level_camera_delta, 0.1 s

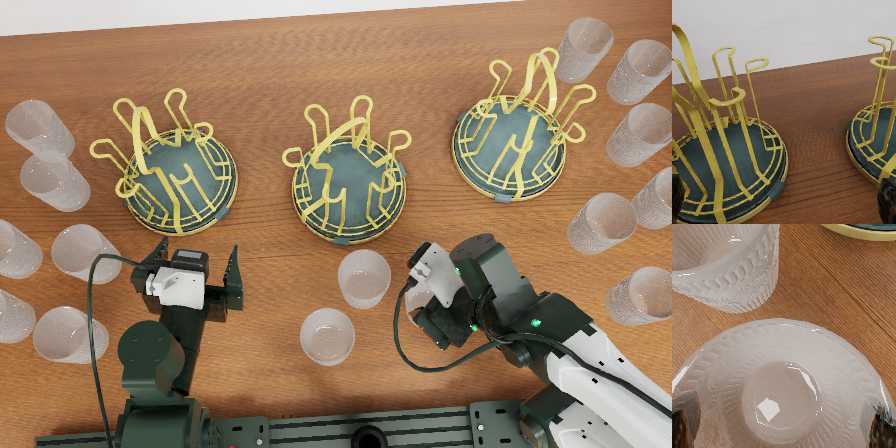R 127 822 180, -40 86 32, 64 2 77, 76. L -199 730 226, 9 19 98, 99 10 -11, 93. Camera 903, -2 94 34, 100 2 0

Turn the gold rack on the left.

R492445511505502510459 L496476512498500499500
